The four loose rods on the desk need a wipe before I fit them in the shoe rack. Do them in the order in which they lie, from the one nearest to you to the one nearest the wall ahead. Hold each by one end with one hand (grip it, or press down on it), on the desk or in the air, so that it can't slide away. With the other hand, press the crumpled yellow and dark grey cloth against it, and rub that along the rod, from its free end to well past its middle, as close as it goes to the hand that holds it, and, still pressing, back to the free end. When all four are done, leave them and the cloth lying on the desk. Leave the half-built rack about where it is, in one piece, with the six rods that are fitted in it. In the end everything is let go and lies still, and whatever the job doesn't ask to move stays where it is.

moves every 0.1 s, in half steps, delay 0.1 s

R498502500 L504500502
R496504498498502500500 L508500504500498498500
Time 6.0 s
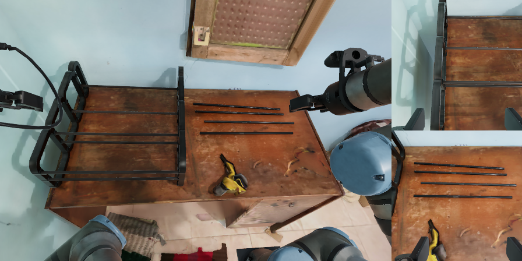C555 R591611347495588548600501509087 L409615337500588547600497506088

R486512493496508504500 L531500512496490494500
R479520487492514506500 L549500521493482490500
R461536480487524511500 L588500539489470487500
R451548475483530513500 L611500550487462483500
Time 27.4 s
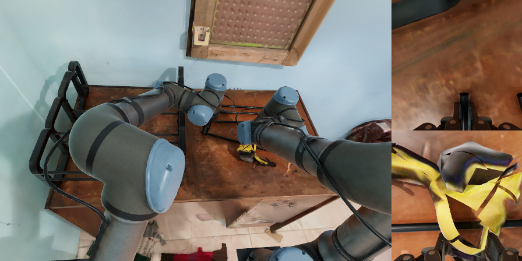C555 R583707381489599504404488525050 L536713391499600500526500597010

R391504528
R409502523
R427502520
R456502508
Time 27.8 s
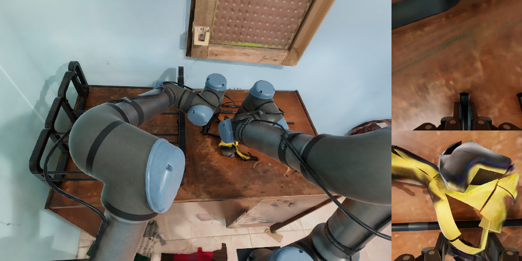C555 R565707386489599504404488525050 L536713391499600500526500597010

R474502505
R492502500
hold
hold
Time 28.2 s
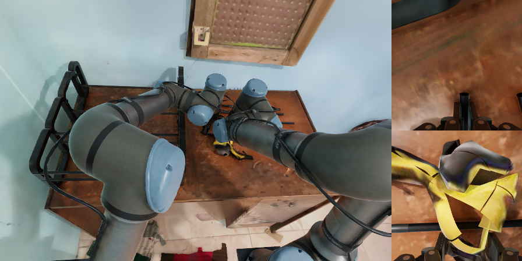C555 R560707387489599504404488525050 L536713391499600500526500597010

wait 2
R504502498
R508502498
R532502492
R553502485
R587504475
R603504471
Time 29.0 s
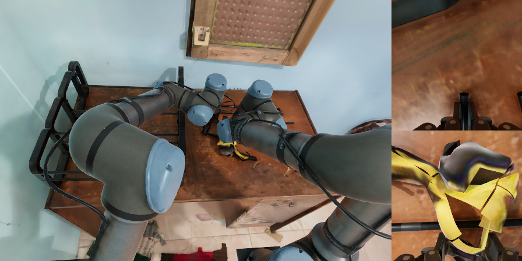C555 R566707386488599504404488525050 L536713391499600500526500597010

R618504468
R618504466
R620504466
R618506468
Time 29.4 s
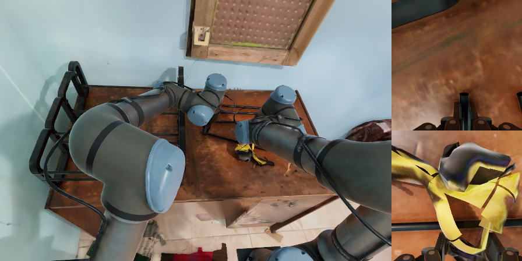C555 R586707380488599504404488525050 L536713391499600500526500597010

R620504466
R618504466
R618504464
R616504466
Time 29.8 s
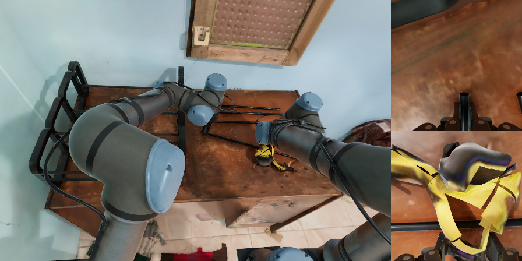C555 R607707375488599504404488525050 L536713391499600500526500597010

R616504466
R614504468
R595504473
R577504476
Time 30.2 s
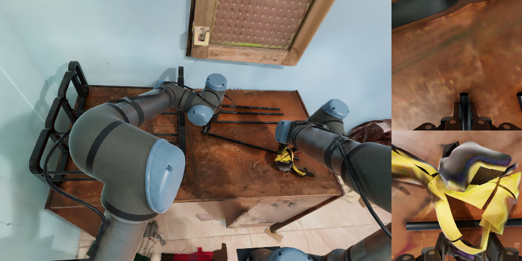C555 R628707369489599504404488525050 L536713391499600500526500597010

R545504484
R527504489
R510504495
R506502496
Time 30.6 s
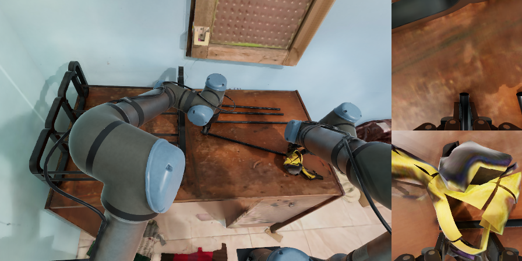C555 R636707367489599504404488525050 L536713391499600500526500597010

R504502496
R502502496
R502502496
R502502496
R502502496
R502502496
R502502496
R502502496
R502502496
R502502496
R502502496
R502496496
R502488496
R502472498 L500496500
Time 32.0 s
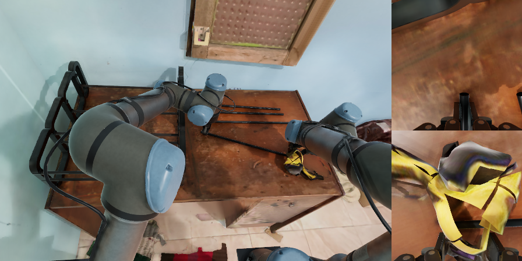C555 R636707367489599503404488525050 L536713391499600500526500597010

R502456502 L502494498
R503458520 L503492480
R504468534 L506494462
R505484556 L508496425
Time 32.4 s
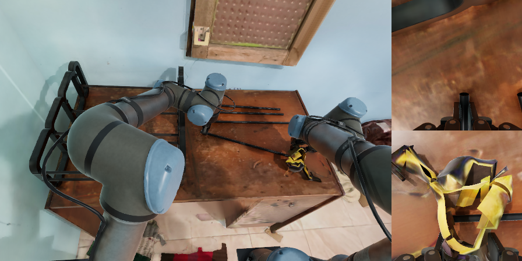C555 R636701368489599503404488525050 L536712390499600500525500597010

R505494564 L511498405
R506500570 L512500391
R505500566 L512500395
R505498548 L510504419
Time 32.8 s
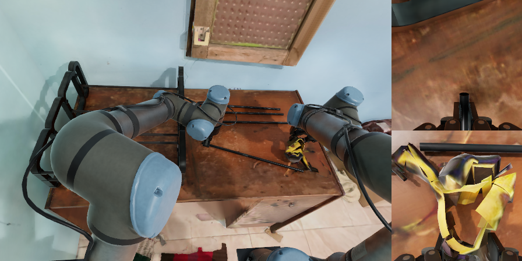C555 R637700379489599503404488525050 L537712373499600500525500597010

R504500530 L507506444
R503504510 L505508474
R500510504 L505506488
R500512502 L504502498
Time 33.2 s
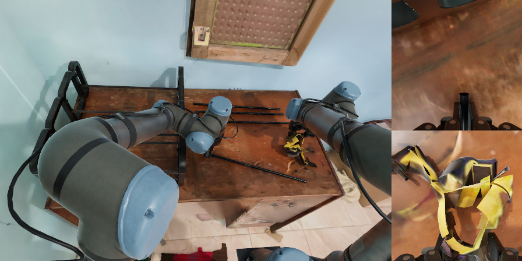C555 R637700384489599503404488525050 L538712364499600500525500597010

R500516500 L504502498
R502512500 L504502498
R500510500 L504502498
R502504500 L502502498
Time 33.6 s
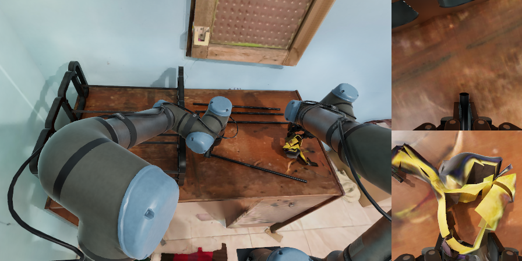C555 R637703385489599503404488525050 L538713364499600500525500597010

hold
hold
hold
L500502498500500500517
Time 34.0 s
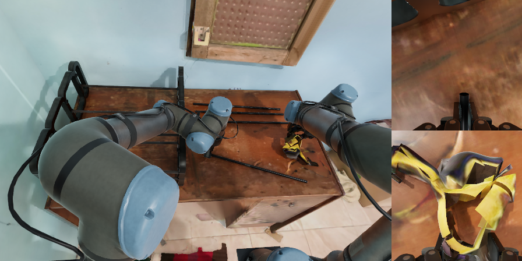C555 R637703385489599503404488525050 L538713364499600500525500597011

L500502498500500500517
L500502498500500500517
L500500500500500500508
hold
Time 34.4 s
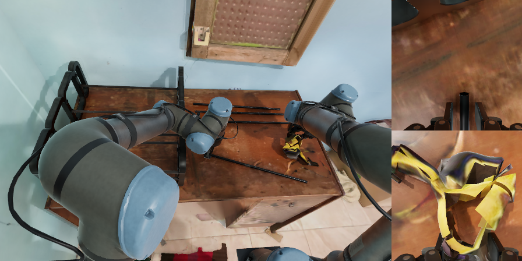C555 R638703385489599503404488525050 L538713363499600500526500597027

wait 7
L500498500
L500480500
L500464500
L503444518500498498500
L504440532500494498500
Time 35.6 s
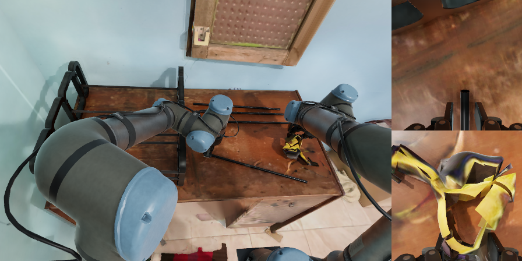C555 R638703385489599503404488525050 L538709363499600500525501597027

L506450578502486500500
L506466608502478500500
L507486640500472500505
L506496642500472500505
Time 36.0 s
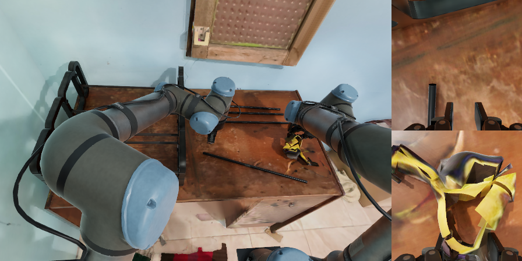C555 R638703385489599503404488525050 L540701378500600500516500599027

L508502642500472500507
L507502634500474500500
L505502598500480500500
L501502564500488500500
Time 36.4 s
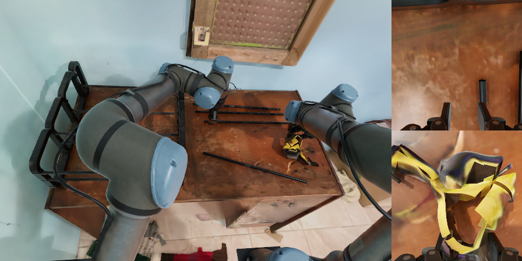C555 R638703385489599503404488525050 L541701403500600500499500600034

L499502526
L499500512
hold
hold
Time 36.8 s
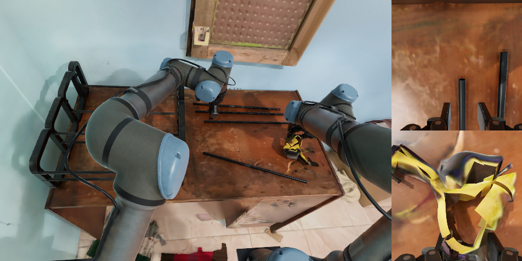C555 R638703385489599503404488525050 L542701409500600500495500600034

hold
L492502500
L488504499
L480514499
L476522499
L482536501
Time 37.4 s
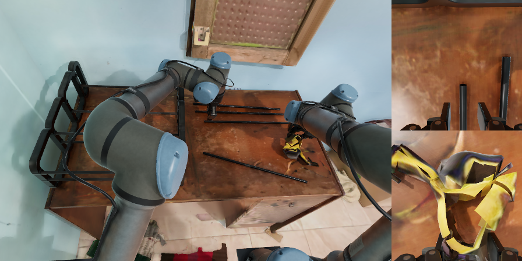C555 R638703385489599503404488525050 L539703408500600500495500600034

L490542501
L498542500
L496540500
L498526502
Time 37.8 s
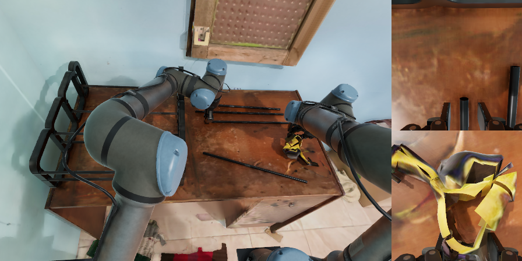C555 R638703385489599503404488525050 L538710408500600500495500600034

L498516500
L498506500500500500467
L498504500500500500467
L500502500500500500468
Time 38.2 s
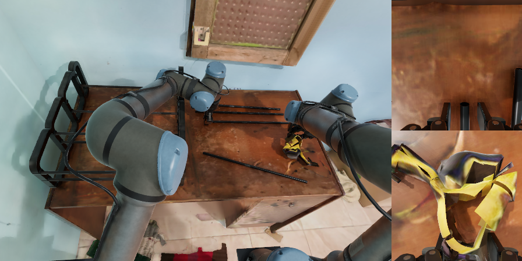C555 R638703385489599503404488525049 L538713408500600500495500600026

L500502500500500500482
L498502500500500500490
L498502500500500500490
L498502500500500500490
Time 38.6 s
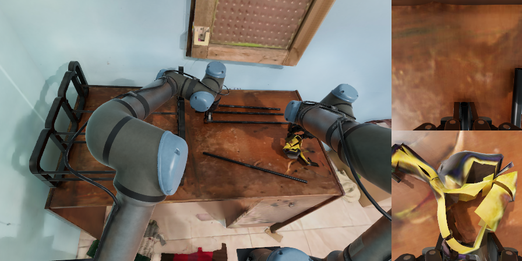C555 R638703385489599503404488525049 L538713408500600500495500600010

hold
R500500500500498500460
R500500500500498500460
R500500500500498500460
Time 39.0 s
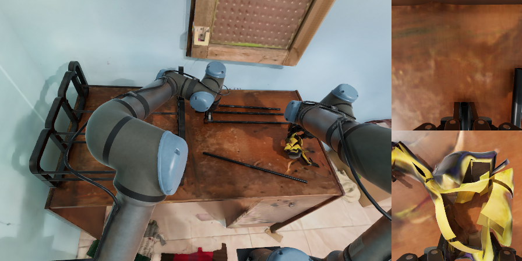C555 R638703385489599503404488524046 L538713408500600501495499600010

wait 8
L498498500
L498494500
L498492500
R500500498 L498490500500502502490
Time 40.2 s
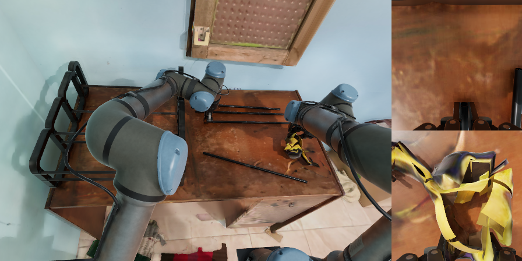C555 R638703385489599503404488524046 L538713408500600500495500600010

L498490500500508500490
L498490502500512500490
L498492500500518500490
L494494502500520500490
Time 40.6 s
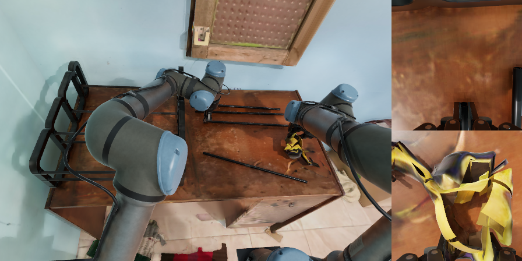C555 R638703384489599503404488524046 L537712408500600500501500600010

L494496502500524500490
L494496500500524500490
L494496500500522500490
L494494500502520500490
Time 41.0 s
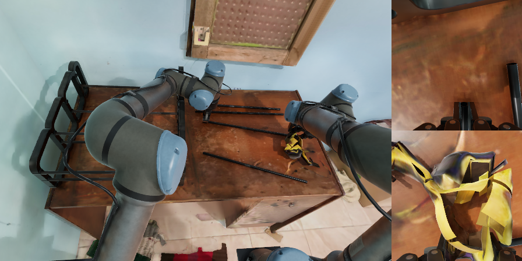C555 R638703384489599503404488524046 L536712408499600499515501599010

L496496500502516500490
R500502500 L498498500502512500490
R500508500 L500502502500506500490
R500512500 L500504502
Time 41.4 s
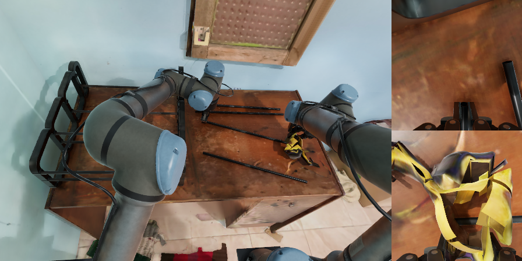C555 R638703384489599503404488524046 L536712408499600500525500597010

R500516500
R500516500
R500514500
R498512498
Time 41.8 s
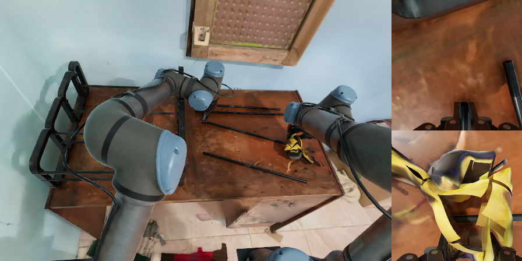C555 R638705385489599504404488524046 L536713408499600500525500597010

R498510496
R498510496
R500508498
R500506498
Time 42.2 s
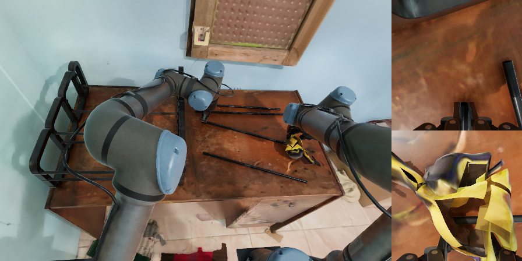C555 R638706384489599504404488524046 L536713408499600500525500597010

R500506500
R500504500
R500504500
hold
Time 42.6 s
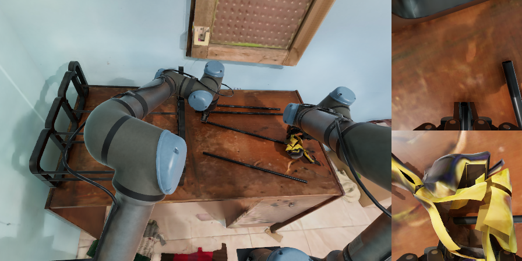C555 R638706385489599504404488524046 L536713408499600500525500597010

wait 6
R500496498
R500492498
R500484498
R500478502
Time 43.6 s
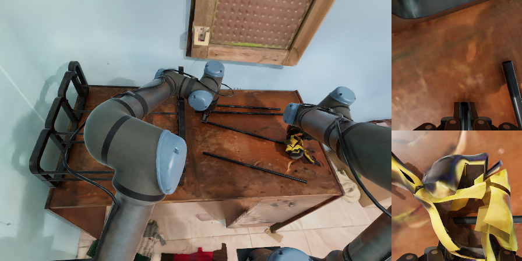C555 R638706384489599503404488524046 L536713408499600500525500597010

R500480500
R500488496
R500496494
R500502494
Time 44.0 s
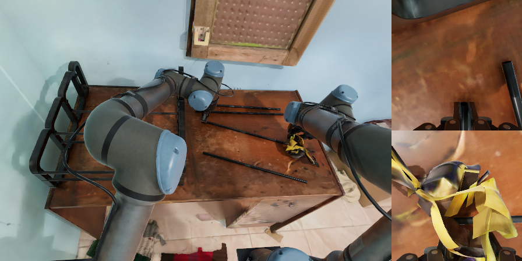C555 R637704383489599503404488524046 L535713408499600500525500597010

R500504498
R502504500
hold
hold
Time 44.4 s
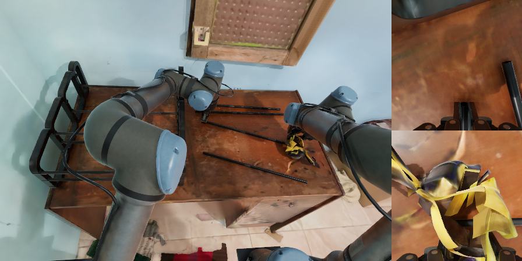C555 R637704383489599503404488524046 L535713408499600500525500597010

hold
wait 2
R500502500
R500504500
R500508500
